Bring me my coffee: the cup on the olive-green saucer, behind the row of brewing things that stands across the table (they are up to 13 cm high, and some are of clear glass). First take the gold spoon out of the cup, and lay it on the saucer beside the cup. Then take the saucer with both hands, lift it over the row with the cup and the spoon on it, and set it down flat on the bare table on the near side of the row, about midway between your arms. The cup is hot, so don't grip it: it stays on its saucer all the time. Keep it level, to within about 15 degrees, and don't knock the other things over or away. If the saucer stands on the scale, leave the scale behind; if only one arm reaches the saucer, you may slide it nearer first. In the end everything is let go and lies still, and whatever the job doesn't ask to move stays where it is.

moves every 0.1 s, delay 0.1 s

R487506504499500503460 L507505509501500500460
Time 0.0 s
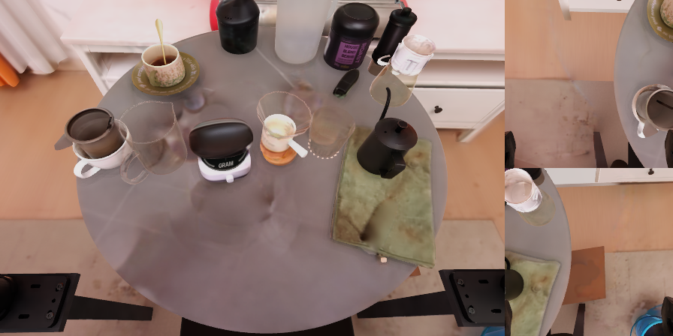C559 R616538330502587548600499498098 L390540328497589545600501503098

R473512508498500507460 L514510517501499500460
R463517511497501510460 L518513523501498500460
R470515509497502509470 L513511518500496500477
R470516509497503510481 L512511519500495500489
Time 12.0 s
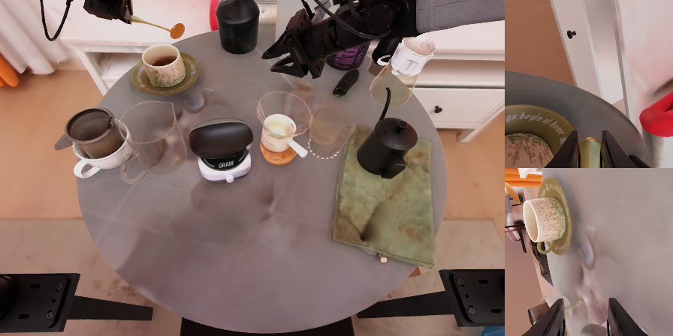C559 R508585364427560531558580482029 L427588405501588547520453586016

L494504500498488488490
L496502500499491491490
L498501500499494493490
L500498500500496495490
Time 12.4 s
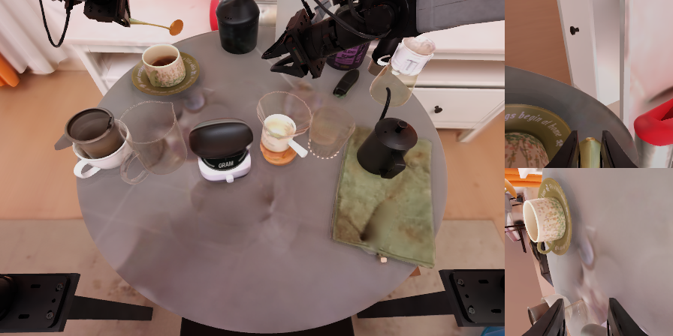C559 R508585364427560531558580482029 L426590404503589546509454588016

L500496501500497496490
L499496501500498496490
L499496501500498497490
L499496501501498497490
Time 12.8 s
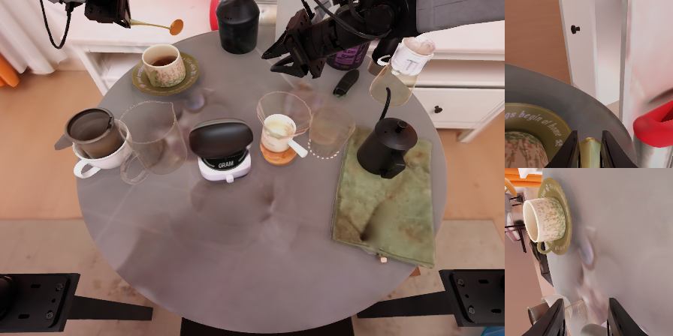C559 R508585364427560531558580482029 L426590404504589545507454589016

L499495502
L500496502
L500496501
L500496501
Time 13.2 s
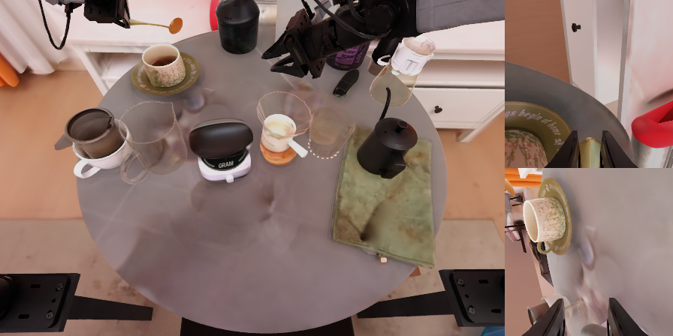C559 R508585364427560531558580482029 L426590404505589545504455589016

L500496501
L500497500
L500497500
L500497500
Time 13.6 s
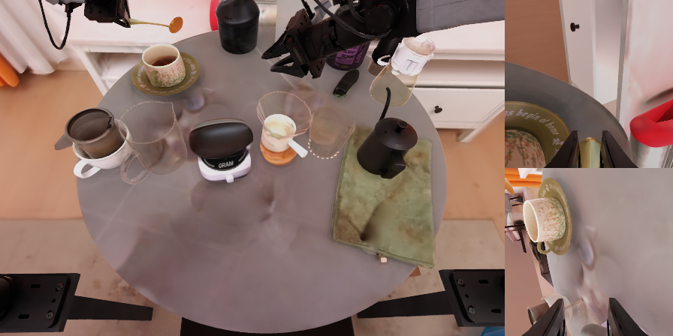C559 R508585364427560531558580482029 L426590405505589546504454589016

L500497499
L500497500
L500512499498499500490
L501526499497497500490
L501526498496498500490
L501532495495497500490
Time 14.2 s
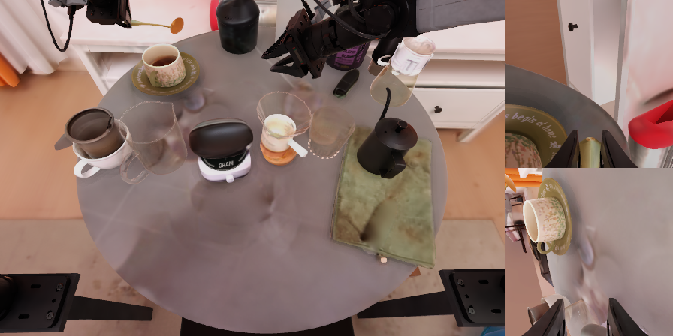C559 R508585364427560531558580482029 L426592405505588546503453588016

L502534496495498501490
L502538494494497501490
L502531496495498501490
L502532495495498501490
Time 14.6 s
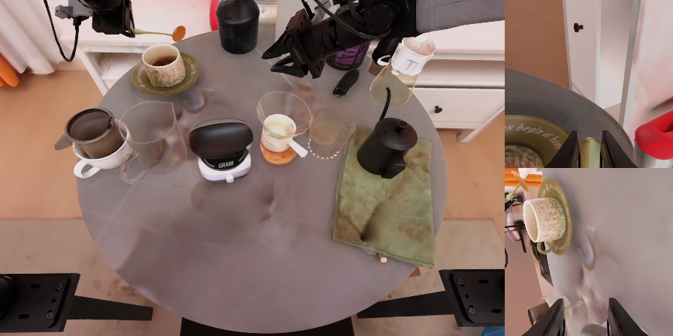C559 R508585364427560531558580482029 L426597405505589545501455589016

L502533495495499502490
L502534493495500502490
L501532494495500502490
L501530493495500502490
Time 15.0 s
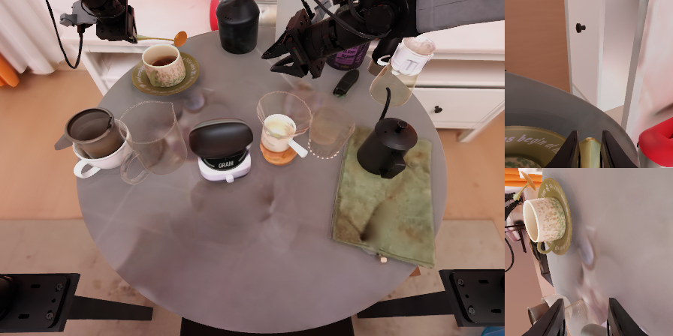C559 R508585364427560531558580482029 L426601405505589545499455589016

L502527495496500502490
L502528494496500502490
L502525494496500502490
L501522494496500502490
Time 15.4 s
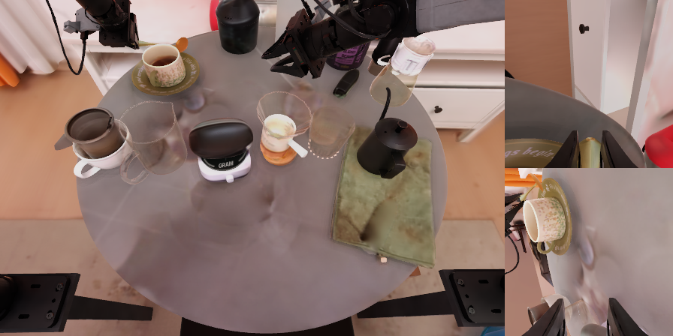C559 R508585364427560531558580482029 L426605404505589545499455590016

L501518495496500502490
L502516496497500502490
L502516496497500502490
L502516496497500502490
